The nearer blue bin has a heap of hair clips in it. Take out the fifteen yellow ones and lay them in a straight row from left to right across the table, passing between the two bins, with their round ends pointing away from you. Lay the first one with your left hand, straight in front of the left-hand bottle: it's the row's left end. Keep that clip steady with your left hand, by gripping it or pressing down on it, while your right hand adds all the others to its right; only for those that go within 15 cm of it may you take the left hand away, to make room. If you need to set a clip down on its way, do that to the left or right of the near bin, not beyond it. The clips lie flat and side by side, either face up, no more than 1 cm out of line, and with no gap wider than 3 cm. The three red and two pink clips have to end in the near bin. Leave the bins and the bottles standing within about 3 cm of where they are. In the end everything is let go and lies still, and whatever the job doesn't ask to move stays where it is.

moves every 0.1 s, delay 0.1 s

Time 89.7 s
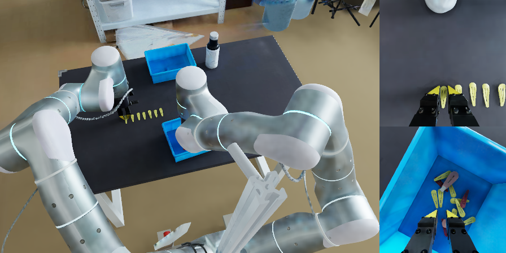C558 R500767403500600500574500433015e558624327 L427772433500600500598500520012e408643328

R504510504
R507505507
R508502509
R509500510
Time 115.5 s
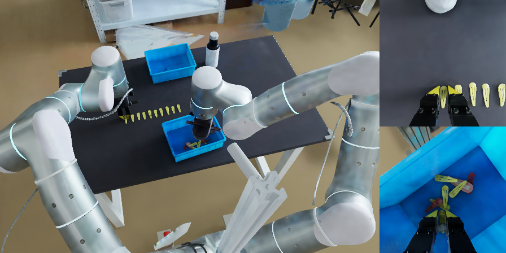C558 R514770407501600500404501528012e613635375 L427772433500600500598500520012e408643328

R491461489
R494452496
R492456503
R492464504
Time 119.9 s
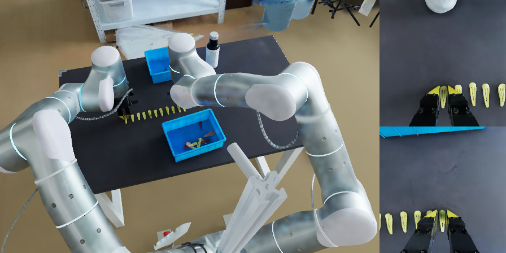C558 R492772449500600500598500518016e564645368 L427772433500600500598500520012e408643328

hold
hold
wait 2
R501492500
R501485500
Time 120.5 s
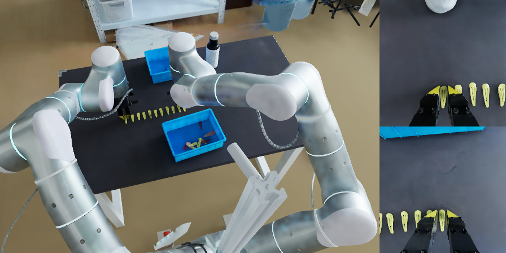C558 R492771449500600500598500518016e564644368 L427772433500600500598500520012e408643328

R499466501501502501500
R499451501501504501500
R504450483501508501518
R510457465501512501518
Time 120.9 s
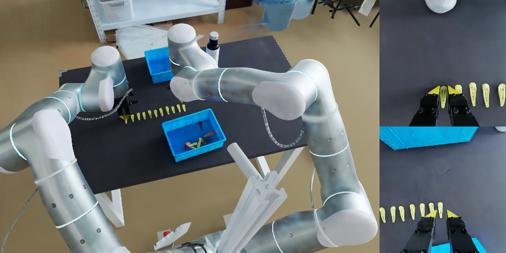C558 R493759448501600499599499512020e568638363 L427772433500600500598500520012e408643328

R518477445501512500510
R522491436501512500500
R527500430499512498500
R528501431499512498500
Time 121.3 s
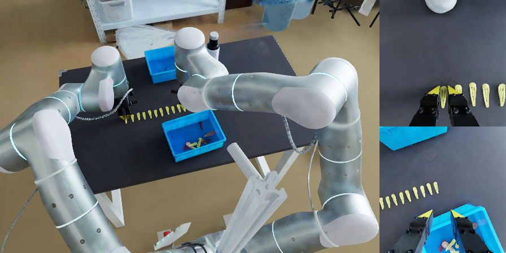C558 R499750428499600500600501491034e574624348 L427772433500600500598500520012e408643328

R524499439500511499500
R522499444500509499500
R516500460500506499500
R511500473500504499500
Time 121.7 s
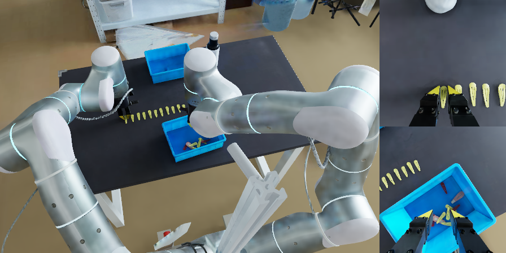C558 R507750405500600500597500475034e579616333 L427772433500600500598500520012e408643328

R506499488
R503499496
hold
hold
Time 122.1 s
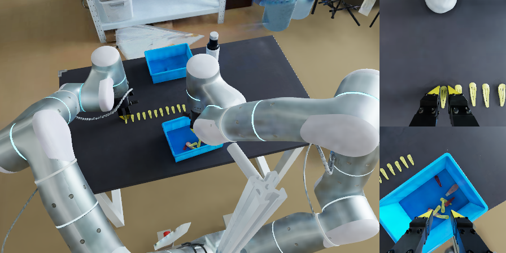C558 R509750400500600500596500472034e580614329 L427772433500600500598500520012e408643328

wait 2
R501507504500497500480
R502514507500495500480
R506530511500493500489
R509542513500490499500
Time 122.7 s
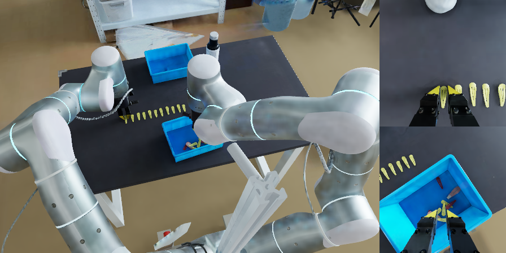C558 R509753403499600501597502478015e579615332 L427772433500600500598500520012e408643328

R511542506498495498500
R507535500
R502524498
R501519496
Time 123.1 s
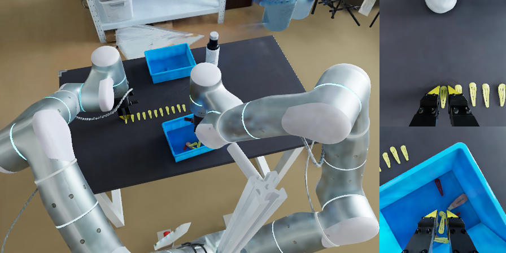C558 R511766406499600500599501484015e574620339 L427772433500600500598500520012e408643328

R499511492
R498506488
R498503491
R499503496
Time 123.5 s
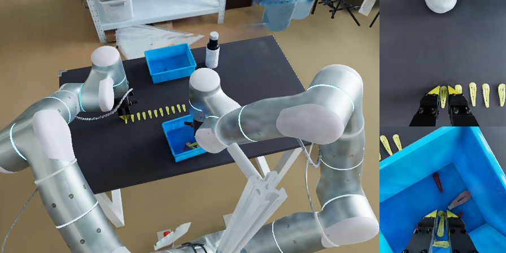C558 R511769403499600500599501483015e571621339 L427772433500600500598500520012e408643328

R500503498
R500502498
R500502498500499499492
R500502498500499499492
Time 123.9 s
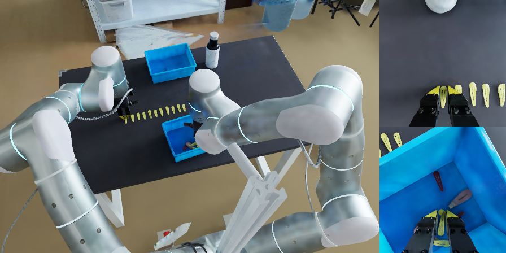C558 R510769403499600500599501484012e571621339 L427772433500600500598500520012e408643328

R500502499
hold
R500493499
R501484499
